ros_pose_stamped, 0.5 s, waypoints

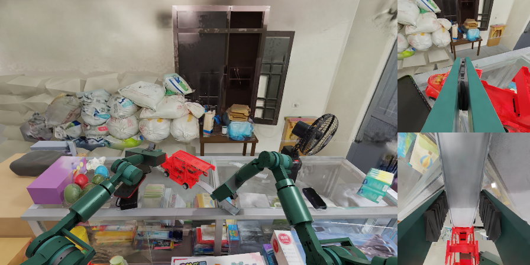R 640 -79 43, 37 44 -82, -76 65 1, 36. L 855 192 112, 89 -29 -35, -31 -95 0, 0. Base. Camera 46 -1 614, 90 0 -44, 0 -100 0
right_pose: {position: {x: 0.6402, y: -0.0794, z: 0.0435}, orientation: {x: -0.399, y: 0.866, z: 0.129, w: 0.271}}
right_gripper: {position: 0.0357}
left_pose: {position: {x: 0.8553, y: 0.1921, z: 0.1119}, orientation: {x: 0.811, y: -0.131, z: 0.563, w: 0.090}}
left_gripper: {position: 0.0000}
base: {forward: 0.0000, left: 0.0000, turn_left: 0.000}

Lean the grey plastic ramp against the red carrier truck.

right_pose: {position: {x: 0.6420, y: -0.0782, z: 0.0494}, orientation: {x: -0.397, y: 0.861, z: 0.136, w: 0.286}}
right_gripper: {position: 0.0312}
left_pose: {position: {x: 0.8554, y: 0.1920, z: 0.1119}, orientation: {x: 0.811, y: -0.131, z: 0.563, w: 0.090}}
base: {forward: -0.0001, left: 0.0000, turn_left: 0.000}
